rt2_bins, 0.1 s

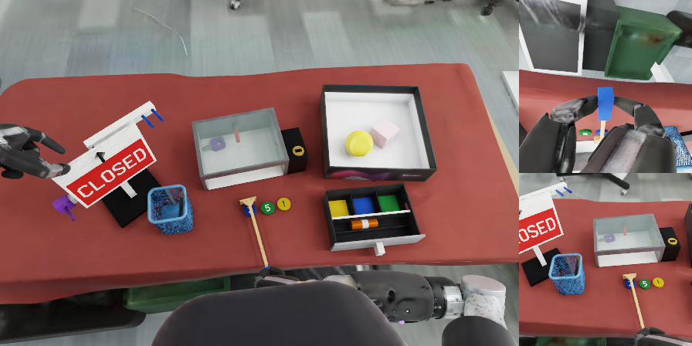R 203 -47 31, 45 14 -88, -15 98 8, 17, tips 19 18 141, 20 61 144, 4 36 88, -12 31 84, -31 31 83. L 438 285 266, 14 -64 -75, 92 37 -14, 31, tips 14 16 141, 13 72 146, 15 37 84, 30 31 80, 47 27 75. Camera 98 -6 766, 46 -7 -89, -16 -99 -1

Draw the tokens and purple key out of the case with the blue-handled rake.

0 129 128 132 128 128 128 255 128 128 128 128 128 128 128 128 128 128 128 128 128 128 128 128 128 128 128 128 128 169 128 128 128 128 128 128 128 128 128 128 128 128 128 128 128
